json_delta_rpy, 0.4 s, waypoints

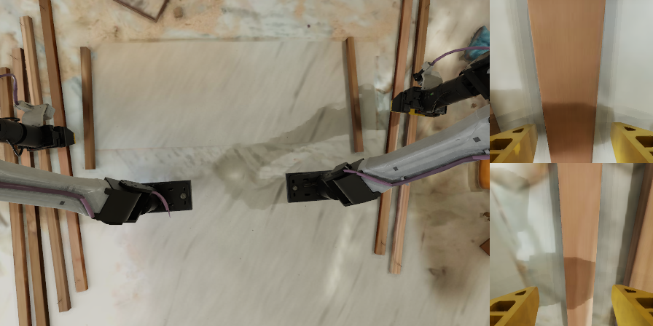R 212 -536 49, -1 1 -100, -20 -98 -1, 52. L 186 550 13, -2 -1 -100, 9 -100 1, 51. Camera 57 -1 674, 3 -3 -100, -7 -100 3

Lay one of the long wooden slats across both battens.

{"right": {"position": {"x": 0.1, "y": -0.1, "z": 0.0}, "rotation": {"roll": -0.1, "pitch": 0.0, "yaw": 0.0}, "grip": 0.56}, "left": {"position": {"x": 1.3, "y": 1.4, "z": 2.6}, "rotation": {"roll": 0.1, "pitch": -0.8, "yaw": -0.5}, "grip": 0.00}}
